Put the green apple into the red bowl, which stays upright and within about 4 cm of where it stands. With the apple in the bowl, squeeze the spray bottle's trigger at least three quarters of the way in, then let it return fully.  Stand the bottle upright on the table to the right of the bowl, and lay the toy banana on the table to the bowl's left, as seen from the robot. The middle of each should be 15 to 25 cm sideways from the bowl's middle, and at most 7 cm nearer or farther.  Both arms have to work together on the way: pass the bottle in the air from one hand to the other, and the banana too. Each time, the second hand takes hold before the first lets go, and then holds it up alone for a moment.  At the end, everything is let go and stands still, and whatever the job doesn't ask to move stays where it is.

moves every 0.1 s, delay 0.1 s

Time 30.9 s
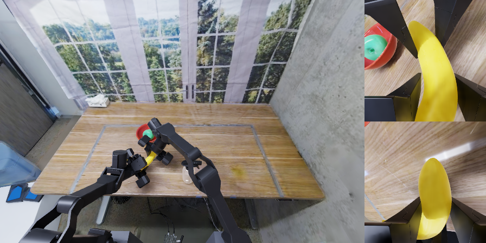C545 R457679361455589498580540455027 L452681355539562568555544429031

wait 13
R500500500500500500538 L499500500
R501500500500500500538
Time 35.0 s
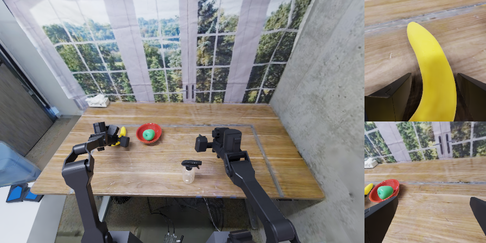C545 R529637367470536588595521523087 L402695408517569570597502475065

R500504500 L500500500500500500512
R500504500 L499500500500500500506
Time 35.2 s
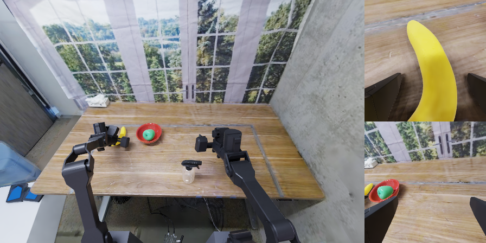C545 R529637367471536588595521523087 L402696408517569570597502475084

R500503500
R501504500
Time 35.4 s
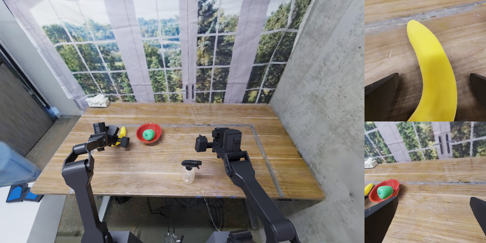C545 R529637367470536588595521523087 L402696408517569570597502475086

R501503500
R500503500
R500503500
R500503500
R501503500
R501503500
R500504500
R500503500
R500503500
R501503500
R501503500
R500504500
R500503500
R500503500 L499494494
R501503500 L498488487
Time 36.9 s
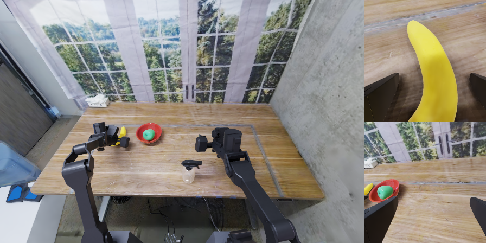C545 R529637367470536588595521523087 L402695407517569570597502474086

R501503500 L505476478500500501500
R500503500 L512468473501500502500
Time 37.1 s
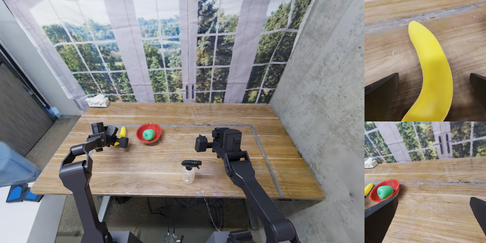C545 R529637367470536588595521523087 L401692404517569570597502475086

R500504500 L531463470503501503500
R500503500 L544464470503501504500
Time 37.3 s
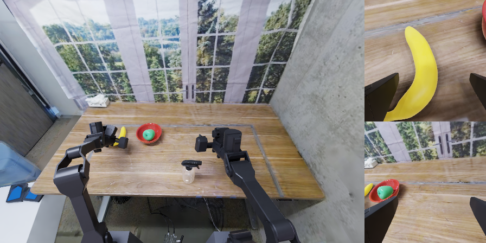C545 R529637367471536588595521523087 L405685399516568571596504474086

R501503500 L554471467503503503500
R500503500 L556477465502504502500
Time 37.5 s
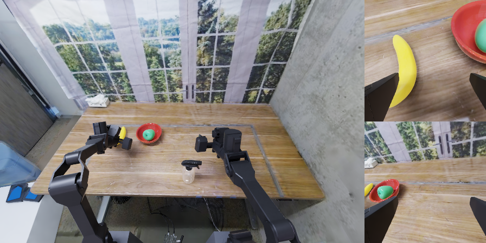C545 R529637367470536588595521523087 L415678393515567573596508473086

R500503500 L556487461500505500500
R501503500 L557491459499505499500
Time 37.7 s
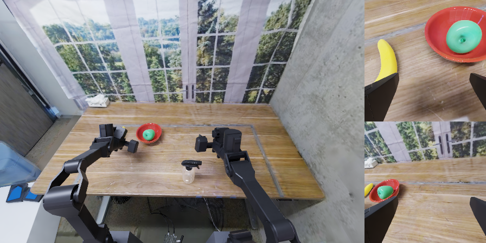C545 R529637367470536588595521523087 L426674385517566573595509469086

R501503500 L556496457498507498500
R500503500 L556498457498508497500
